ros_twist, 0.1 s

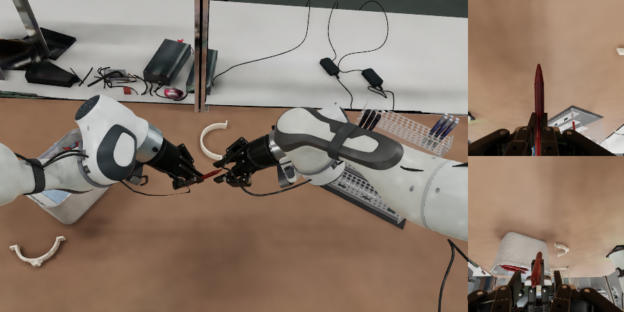R 490 -53 297, -2 76 -64, -100 -3 0, 43. L 493 1 265, 2 -64 -77, 100 3 0, 8. Camera -10 -6 1097, 57 -9 -82, -3 -100 9

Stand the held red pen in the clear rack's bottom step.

right_twist: {linear: {x: -0.007, y: -0.002, z: 0.004}, angular: {x: 0.00, y: 0.00, z: 0.00}}
right_gripper: {position: 0.039}
left_twist: {linear: {x: 0.000, y: 0.000, z: 0.000}, angular: {x: 0.00, y: 0.00, z: 0.00}}
left_gripper: {position: 0.000}
